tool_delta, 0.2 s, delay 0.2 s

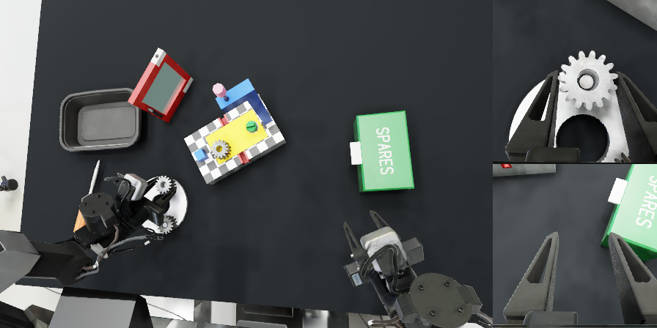R 63 554 -34, -34 58 74, 91 0 41, 39. L -353 693 35, 35 70 63, 87 0 -49, 42. Camera 730, -22 97 11, 98 22 0

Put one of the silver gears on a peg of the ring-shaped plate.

R500500500500500500501 L491501507499498500458
